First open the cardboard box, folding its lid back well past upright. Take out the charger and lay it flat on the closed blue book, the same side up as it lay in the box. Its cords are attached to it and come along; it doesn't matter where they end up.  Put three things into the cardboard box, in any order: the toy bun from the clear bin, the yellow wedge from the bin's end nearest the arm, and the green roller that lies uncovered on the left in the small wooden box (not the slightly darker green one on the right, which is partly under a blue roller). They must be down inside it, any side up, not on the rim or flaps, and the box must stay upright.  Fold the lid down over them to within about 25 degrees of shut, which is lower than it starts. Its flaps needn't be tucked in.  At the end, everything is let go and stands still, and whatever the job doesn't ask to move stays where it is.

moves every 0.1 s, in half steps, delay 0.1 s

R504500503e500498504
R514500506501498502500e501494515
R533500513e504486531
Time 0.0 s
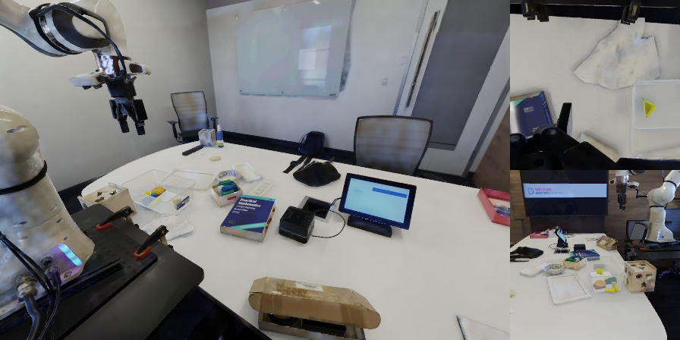C528 R401551409501600491415506553088e357450309

R560502522502494504500e508478554
R591504532503490505500e516470579
R622506537503488507500e528462604
R650512539504486509500e544458623
R674520534504486509500e564458638
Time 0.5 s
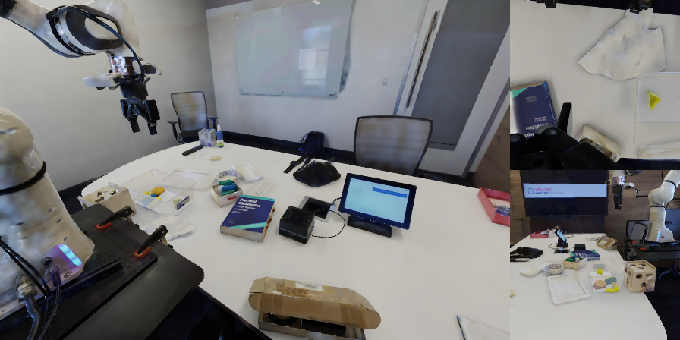C528 R414552412500600494413503549088e359447317

R698532525504484509500e587464644
R719544508504482509500e610472645
R738556488504482509500e633482638
R752570461505482506500e652496627
R761584434506482504500e670510609
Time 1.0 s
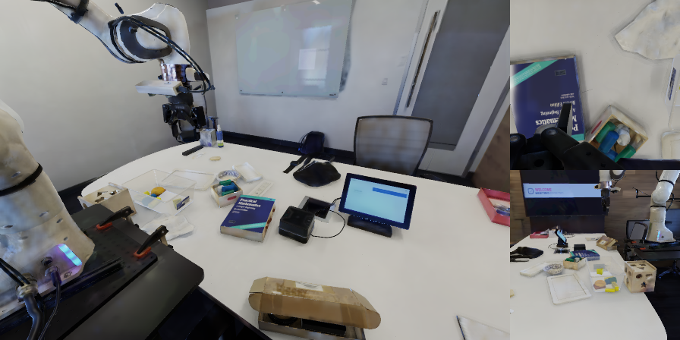C528 R451558410496600497409498541088e373443337

R690566448504486503500e634514575
R691576426503484501500e640526559
R696584399504482498500e647538543
R717600356505482496500e662552524
R669580381504486498500e630544511
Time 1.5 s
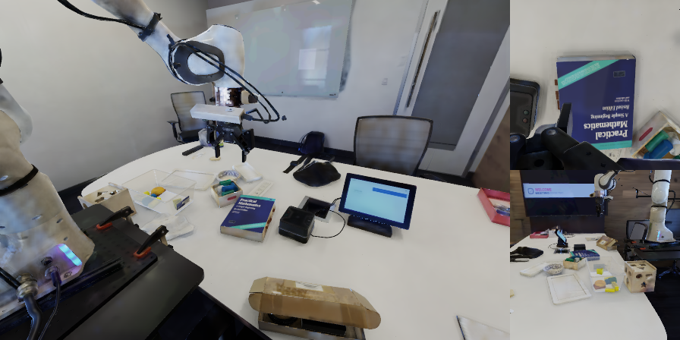C528 R486573392496600500406496533088e396446347

R662594358504486498500e637556494
R652604345503484496500e638566478
R652618314504482494500e643578460
R615592356502486495500e608564466
R604600342502486495500e606572453
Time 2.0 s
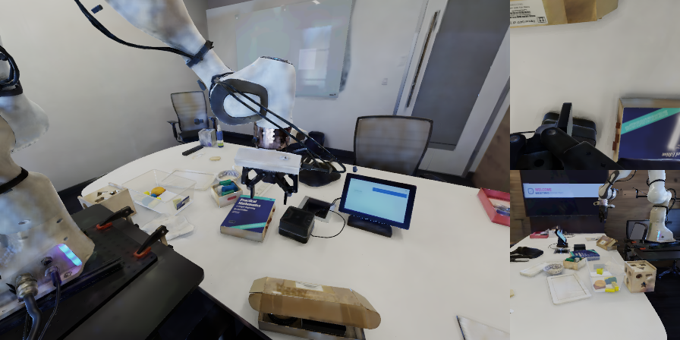C528 R511592359496600501404496527088e418456344

R590602337502486495500e597576444
R583606316499484494500e592582433
R569610303499486494500e586586425
R555604314499488494500e574584427
R541590345497488495500e559574434
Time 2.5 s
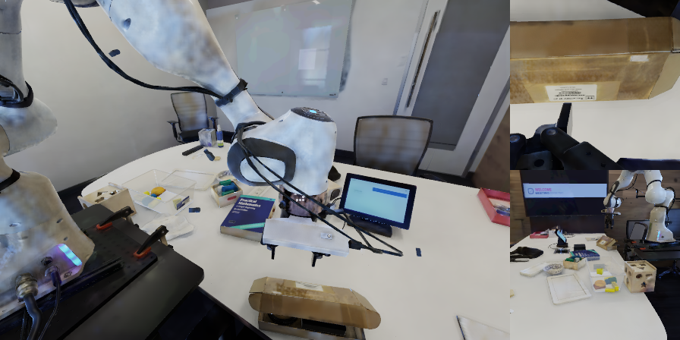C528 R520611325498600501402497521088e433467334

R534568386500490496500e544560448
R530544428500490496500e528544466
R529520464500492496500e517526481
R526504485499494494500
R524496495499496494500
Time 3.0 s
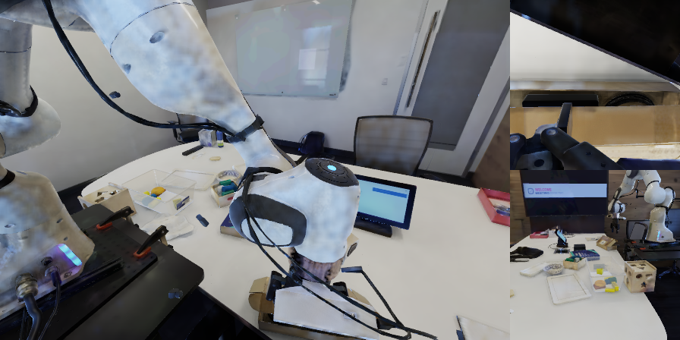C528 R522621311498600500402498518088e439475327

R520494495500496496500
R518496496
R518496496
R514498498
R510500497
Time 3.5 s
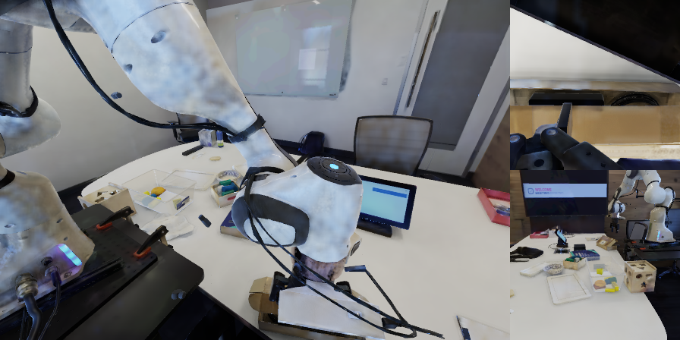C528 R524620310499600500401499517088e440476327

R505502497
R504504498
hold
hold
hold
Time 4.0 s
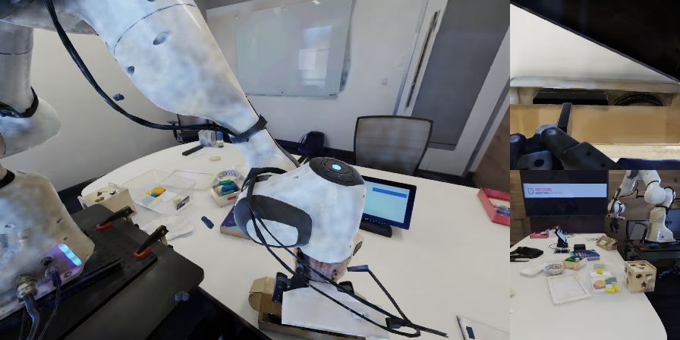C528 R524621310499600500401499516088e440476326

hold
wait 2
R504528500
R512556497
R513562496
R513582496
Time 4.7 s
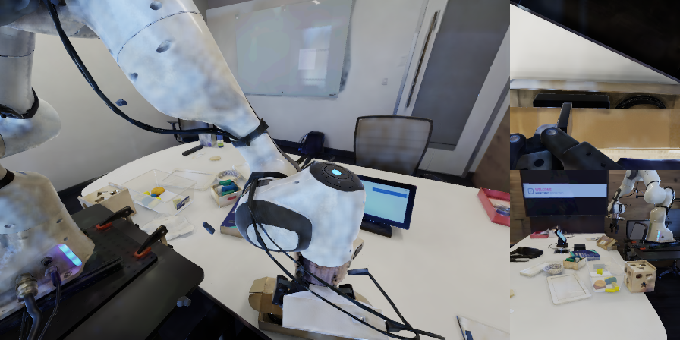C528 R525625310500600501401499516088e442480326

R512592497
R512598497
R511594499499502498500
R511588499
R512572506
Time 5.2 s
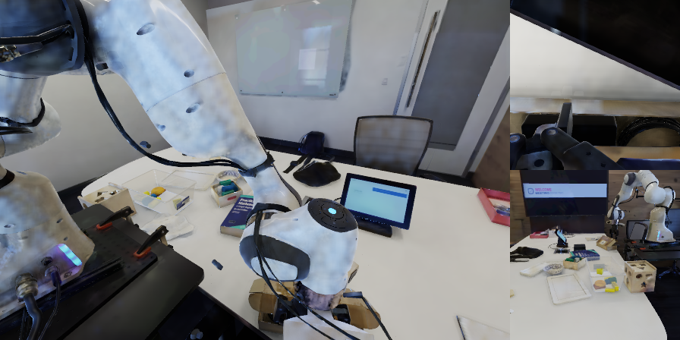C528 R525641310500600500401500517088e448490325

R510558511
R501524520
R492494526
R492468530
R491450533
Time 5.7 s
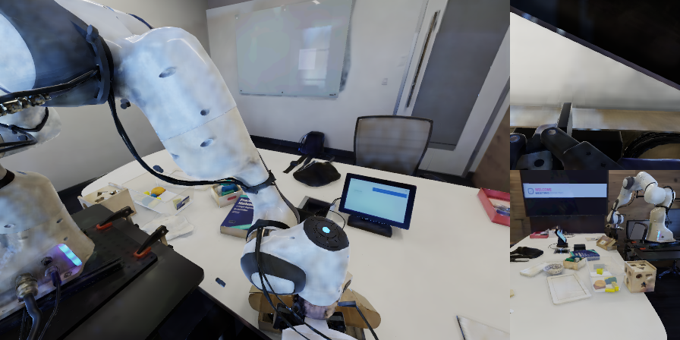C528 R526648313501600501401500516088e450496325

R490436534
R487428537497504504500
R483426539498504505500
R480426541498504505500
R478426551497506508500
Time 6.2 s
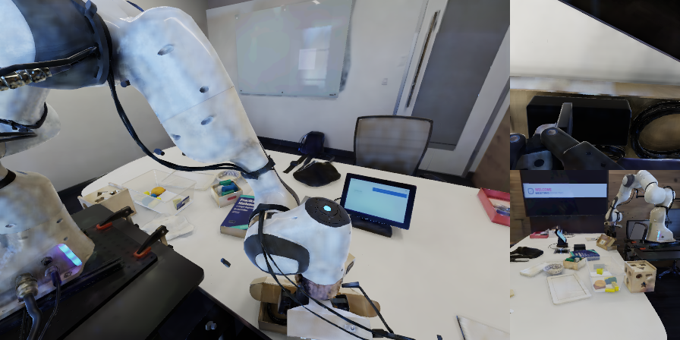C528 R530639318503600501401503515088e448491328

R478424560497506508500
R480426574497510508500
R483426584497512508500
R485434585497522508500
R488444581497532508500
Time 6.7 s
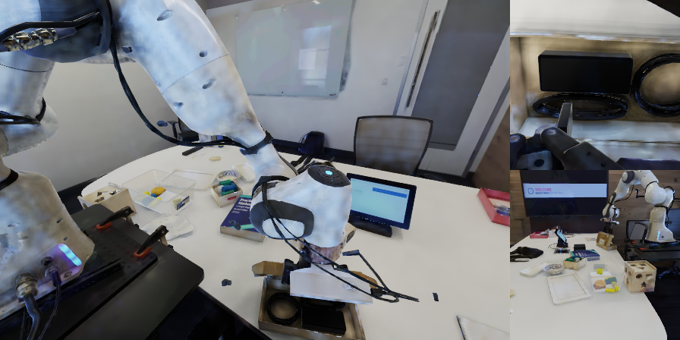C528 R533629331503600501402503518088e446485334

R493458572497544508500
R500470564497554508500
R506482559499560507500
R514488557499562507500
R520502559499562507500
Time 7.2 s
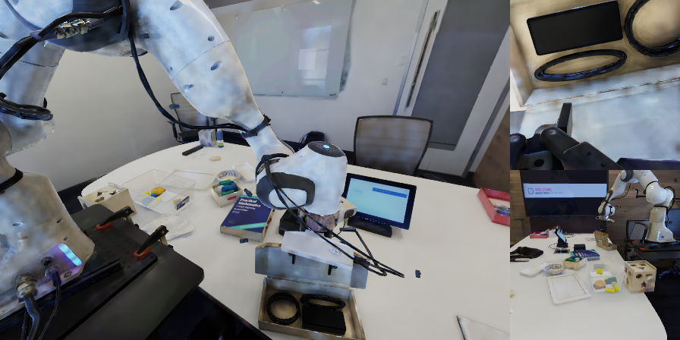C528 R535625344502600501411501545088e445483342

R523514562498562505500
R525526557498562505500
R526534550498560505500
R517530512498562505500
R511522477498562505500
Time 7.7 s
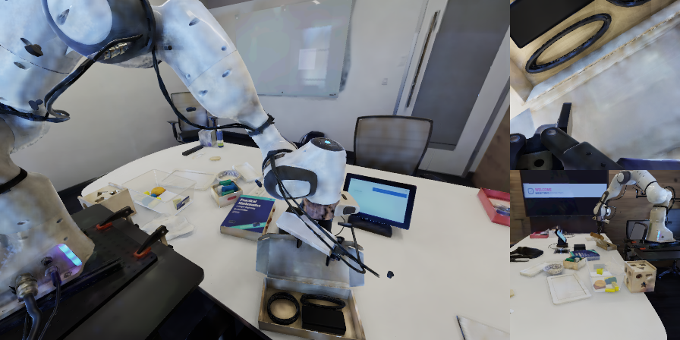C528 R539628354502600502432500573088e447488349

R507516450496562506492
R505508440498562505492
R505506440498562505491
R503506445500562504500
R502506448500562504494
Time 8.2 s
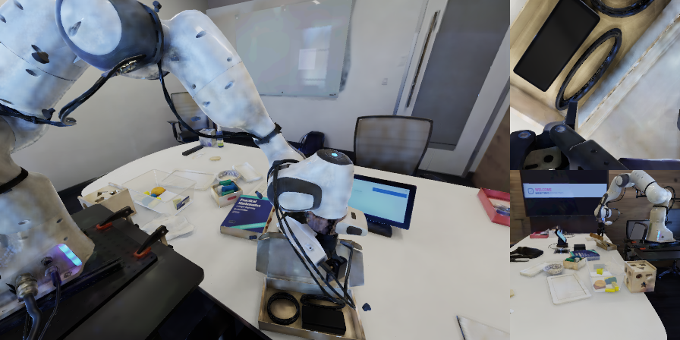C528 R541632343502600500462500592077e449492349

R502508448500562504500
R501504466500546504500
R500504469501544506500
R500502473501542506500
R502502472501540506500
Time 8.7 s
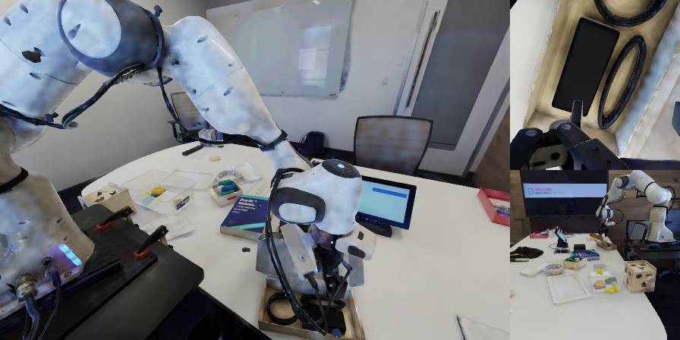C528 R541634335502600500489500599073e450494348

R501500479500530504500
R501500484502528504493
R500498487502526504493
R502498486502526504495
R501498484502526504500
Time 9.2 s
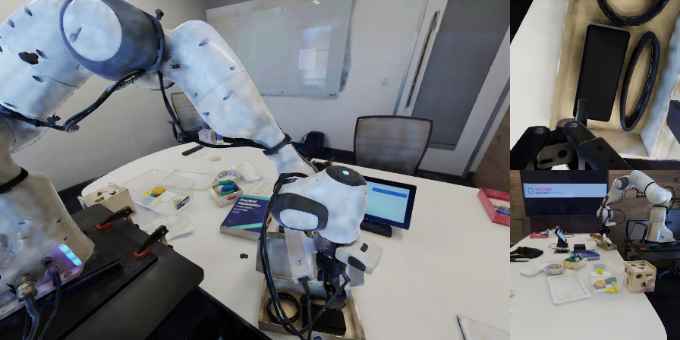C528 R542634331502600500504500600066e451495348

R501498484502526504500
R501498484502524504500
R499496489500518504500
R500496496500514504500
R499494503502510504500
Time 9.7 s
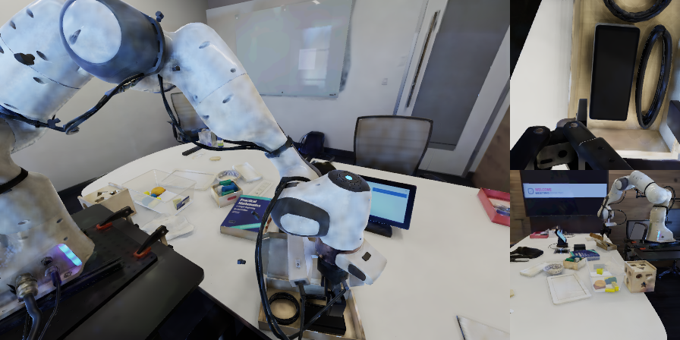C528 R542635327502600499513500599066e451496347

R498494505503508505500
R498494505503508505500
R498494505503508505500
R501494502500506504500
R501496502
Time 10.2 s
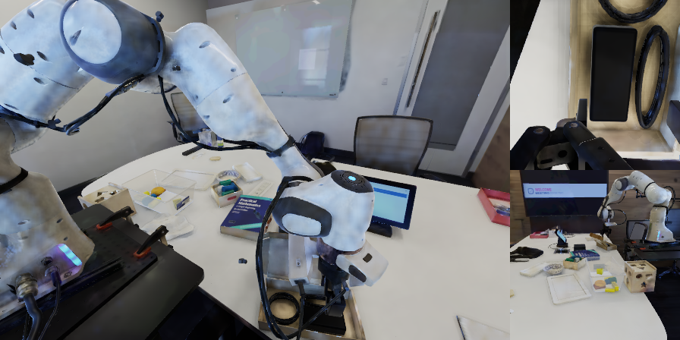C528 R542635328500600501516499599066e451496347

hold
hold
hold
hold
hold
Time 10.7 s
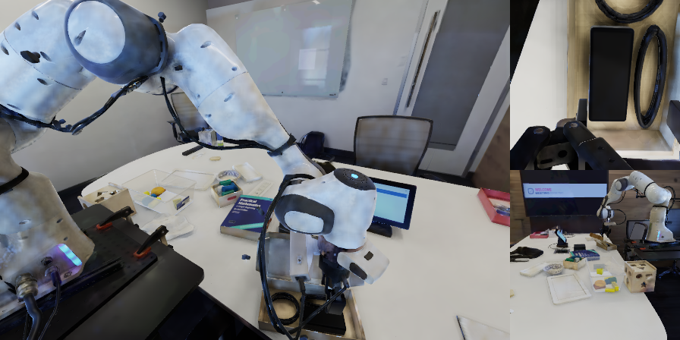C528 R542635328499600500517500599066e451497348

R498498496
hold
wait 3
R506528504
R512556507
R511578510
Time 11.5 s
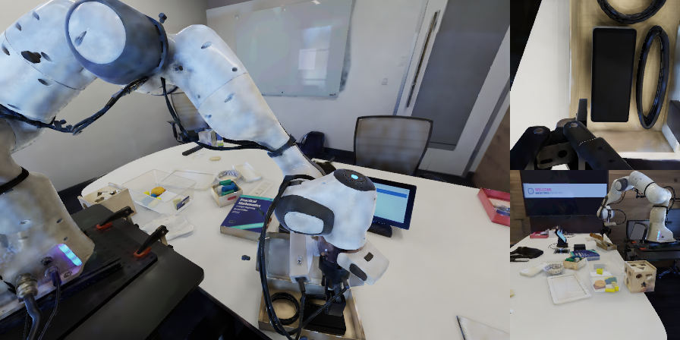C528 R542636328499600500517501599066e452499349

R511590510
R511584508
R512570503502502495500
R517552498503502492500
R517538494503502492500
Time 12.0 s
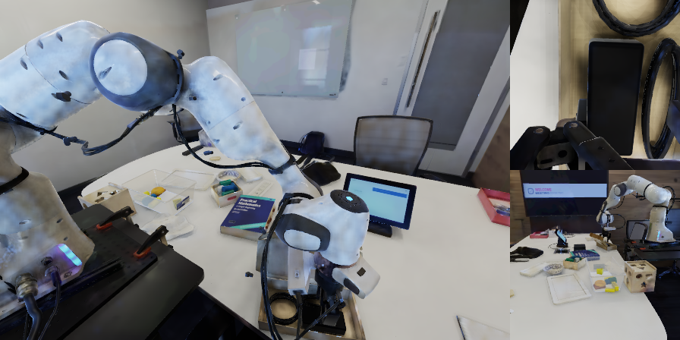C528 R540649329497600499516502599066e454508349

R517534494504502494500
R518534496504502494500
R518538500504502494500
R516542501504502494500
R510534502502500495500
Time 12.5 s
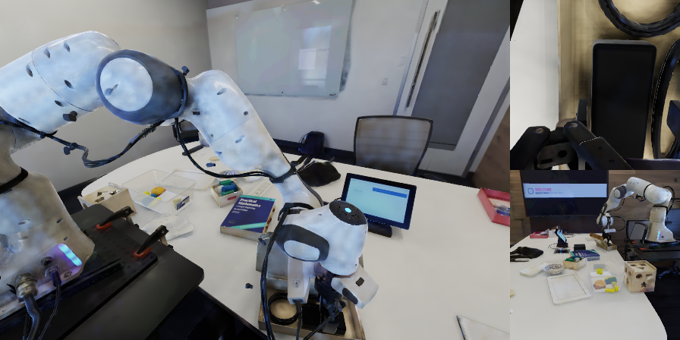C528 R541655328497600499517501599066e455512348

R505524502501500493500
R506514504501502493500
R508506503503502492500
R508504503502502495500
R507502501502502495500
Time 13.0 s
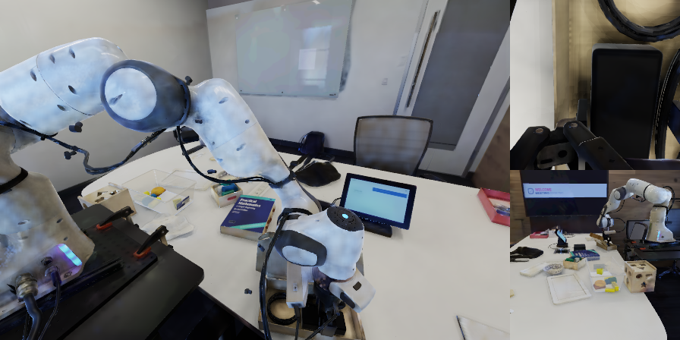C528 R541657328497600499517501599066e455515348

R505502502
R505502502
R504502503503500496460
R500500500503500496460
R499500498502500499460
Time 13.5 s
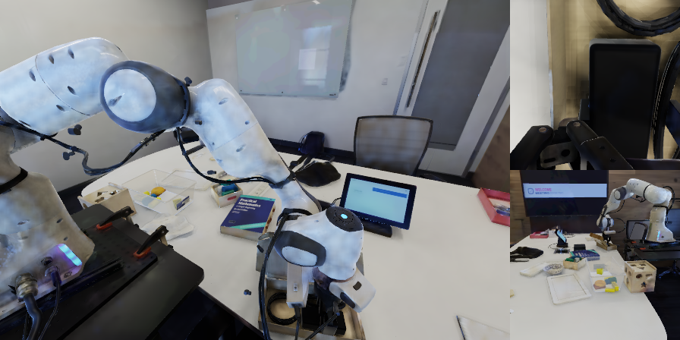C528 R542657328500600500518500598054e455515347

R496500500500498500460
R496500502500498500460
R496500502500498500460
R489482501
R483466502
